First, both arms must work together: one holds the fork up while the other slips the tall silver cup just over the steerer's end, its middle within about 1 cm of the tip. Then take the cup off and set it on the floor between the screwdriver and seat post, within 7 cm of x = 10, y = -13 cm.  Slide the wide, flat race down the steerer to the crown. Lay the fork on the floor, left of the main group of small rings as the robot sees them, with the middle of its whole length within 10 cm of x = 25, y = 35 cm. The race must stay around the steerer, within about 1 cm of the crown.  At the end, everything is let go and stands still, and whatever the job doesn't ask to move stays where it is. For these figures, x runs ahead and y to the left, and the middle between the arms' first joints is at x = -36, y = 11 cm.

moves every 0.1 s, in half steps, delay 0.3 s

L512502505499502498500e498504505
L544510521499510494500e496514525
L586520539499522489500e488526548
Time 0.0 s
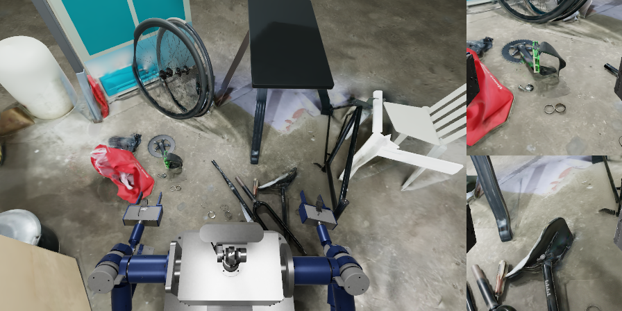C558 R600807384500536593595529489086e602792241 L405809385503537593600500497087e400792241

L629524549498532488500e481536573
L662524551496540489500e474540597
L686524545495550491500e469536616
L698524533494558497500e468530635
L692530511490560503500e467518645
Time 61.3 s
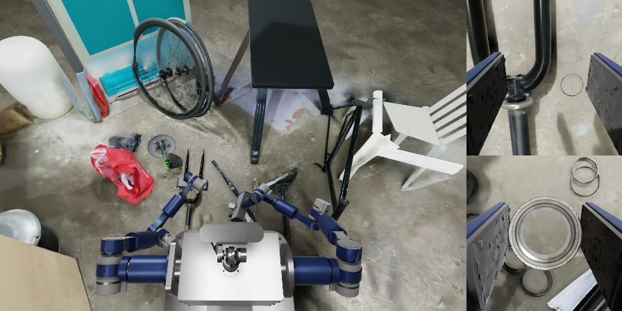C558 R504871383465593512531500595040e592778342 L452862415502597524600500491050e423790330

R516506507499506503490e512508493
R560518526496522505490e541524475
R622534550494538506490e573538454
R682546567495550503490e594540438
R718544565500552496490e597532432
R711534553502542492490e585520438
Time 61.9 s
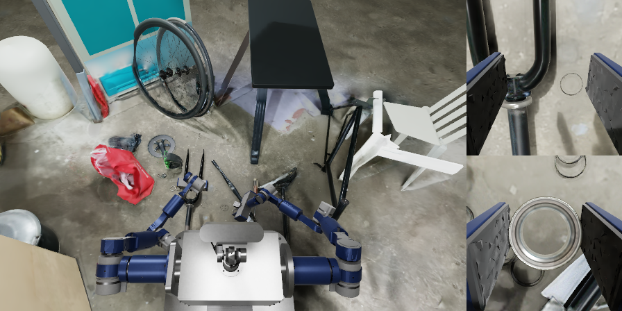C558 R514874387464592514542503591040e598781338 L452862415502597524600500491050e423790330

R643520530503526494490e554510461
R558508509503510496490e522502483
R510500501
hold
hold
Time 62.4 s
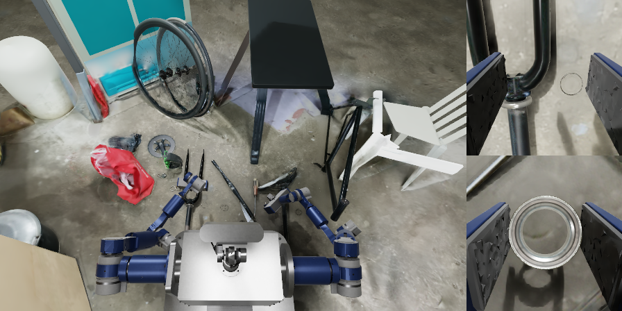C558 R559882401475593525571500571040e617787325 L452862415502597524600500491050e423790330

hold
R500512500
R500524500
R500526500
R499526498
R498524501
R498524501
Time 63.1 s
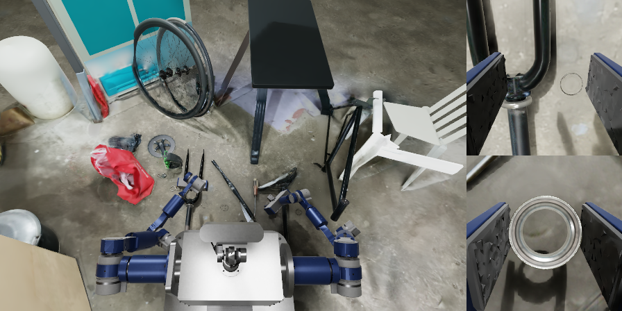C558 R560885401475593526571500570040e616788325 L452862415502597524600500491050e423790330

R500522500
R500520500
R500514500
R497510499
R497508499
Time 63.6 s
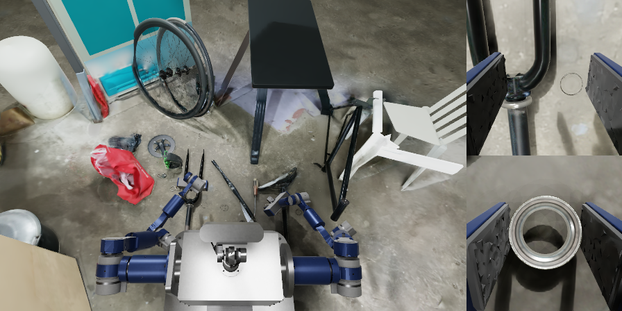C558 R560892401475593526571499571040e613789325 L452862415502597524600500491050e423790330

R498506501
R500502500500500500522
R500500500500500500522
R500500500500500500514
hold
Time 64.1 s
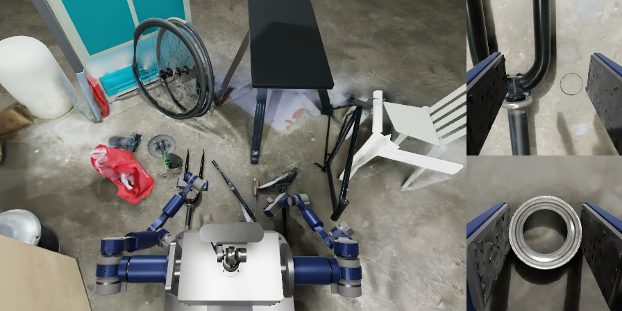C558 R560895401475593526571500571044e611790325 L452862415502597524600500491050e423790330

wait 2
R502488499
R503476498
R504452495
R506434494
R509416492
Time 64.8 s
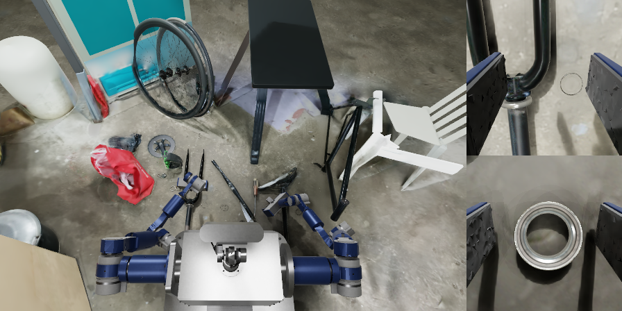C558 R559893401474593526571500570062e612790325 L452862415502597524600500491050e423790330

R511400491
R510410494
R509428495
R505462497
R502492499
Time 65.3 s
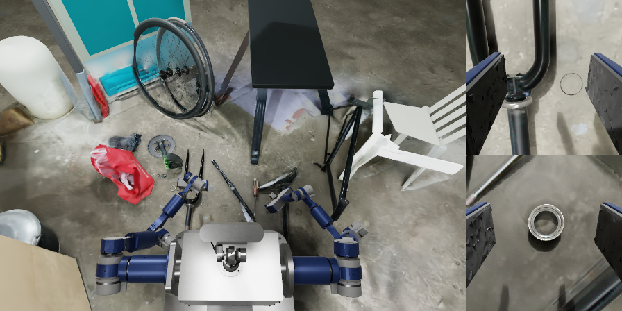C558 R561871399475593526571500570062e624785324 L452862415502597524600500491050e423790330

hold
hold
hold
hold
hold
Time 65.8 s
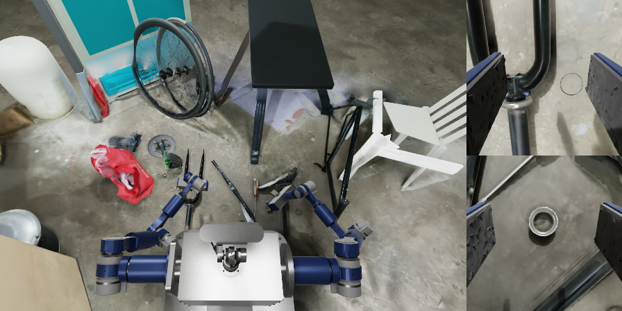C558 R562864399475593526571499571062e628783324 L452862415502597524600500491050e423790330

hold
hold
hold
hold
hold
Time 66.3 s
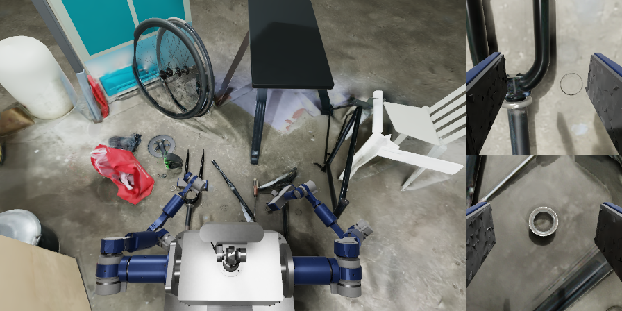C558 R562864399475593526571499571062e628783324 L452862415502597524600500491050e423790330

hold
hold
hold
hold
hold
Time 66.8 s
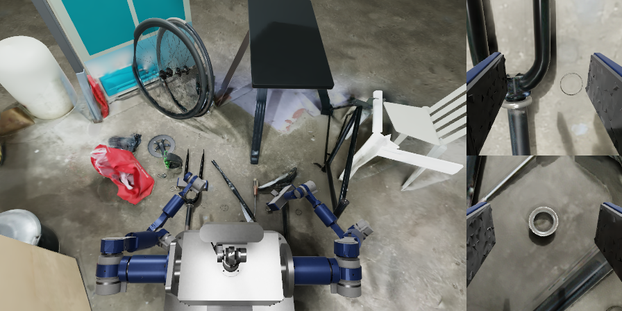C558 R562864399475593526571499571062e628783324 L452862415502597524600500491050e423790330

done
